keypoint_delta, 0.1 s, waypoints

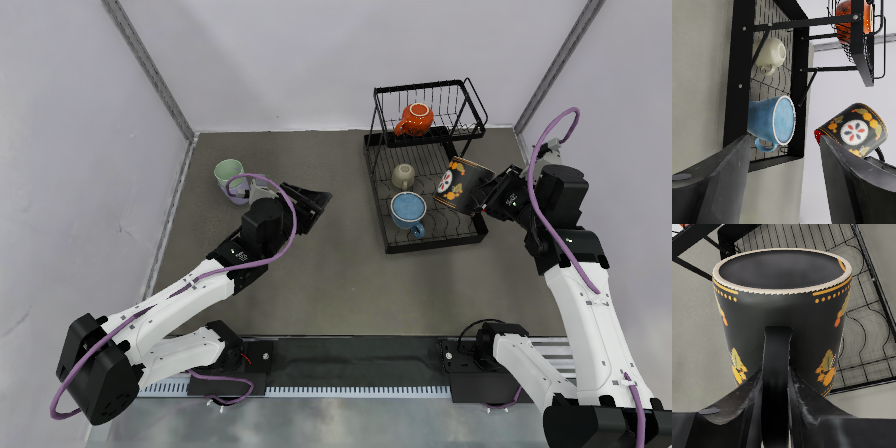R 295 604 413, -15 45 88, 87 48 -9, 13. L -57 630 414, 39 29 87, 43 -90 10, 49. Camera 859, -3 87 49, 100 3 0

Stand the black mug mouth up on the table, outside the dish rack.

R466456495503482507474478508 L503499470504461497527481502
